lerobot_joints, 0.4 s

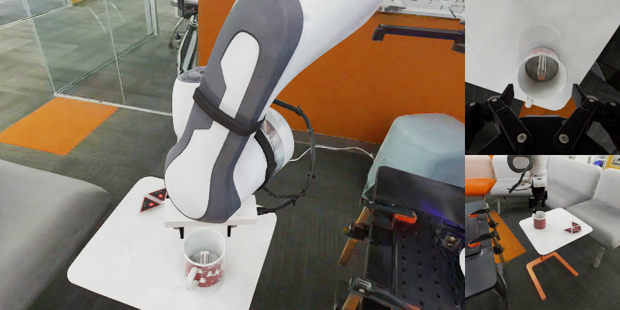R joints 29 38 -16 -131 34 165 44, 494 71 126, 0 0 -100, -88 -48 0, 87. Camera 312 412 632, 29 -73 -61, -91 -40 5
{"j1.pos": 29.1, "j2.pos": 38.0, "j3.pos": -15.7, "j4.pos": -130.7, "j5.pos": 33.7, "j6.pos": 164.8, "j7.pos": 43.7, "grip.pos": 99}

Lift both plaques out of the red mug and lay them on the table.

{"j1.pos": 29.2, "j2.pos": 38.3, "j3.pos": -15.7, "j4.pos": -130.2, "j5.pos": 33.7, "j6.pos": 164.6, "j7.pos": 43.7, "grip.pos": 100}
